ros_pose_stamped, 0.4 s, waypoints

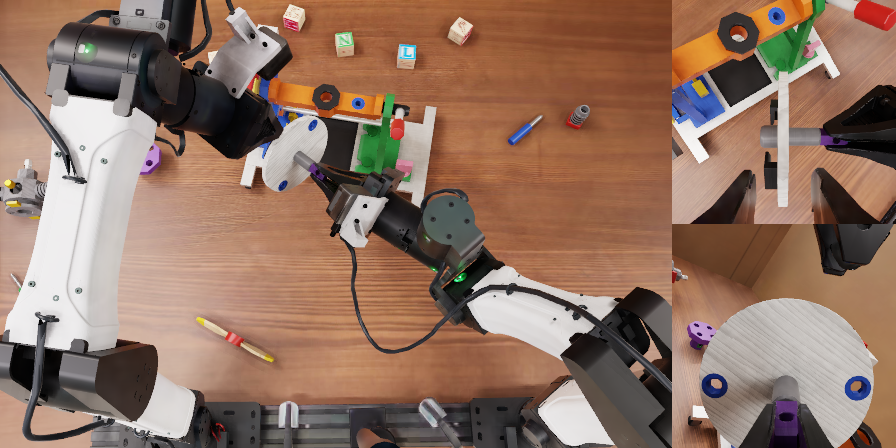R 314 55 213, 58 82 -2, 68 -47 57, 11. L 345 119 291, 22 -50 -84, -68 -69 24, 29. Camera 37 35 886, 30 0 -95, -1 -100 -1
right_pose: {position: {x: 0.3143, y: 0.0551, z: 0.2134}, orientation: {x: -0.508, y: -0.502, z: -0.689, w: 0.122}}
right_gripper: {position: 0.0114}
left_pose: {position: {x: 0.3445, y: 0.1191, z: 0.2907}, orientation: {x: 0.899, y: -0.334, z: 0.197, w: 0.205}}
left_gripper: {position: 0.0290}

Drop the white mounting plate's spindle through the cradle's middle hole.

right_pose: {position: {x: 0.3143, y: 0.0551, z: 0.2134}, orientation: {x: -0.509, y: -0.501, z: -0.689, w: 0.121}}
right_gripper: {position: 0.0000}
left_pose: {position: {x: 0.3539, y: 0.0982, z: 0.2501}, orientation: {x: 0.901, y: -0.329, z: 0.199, w: 0.201}}
left_gripper: {position: 0.0301}
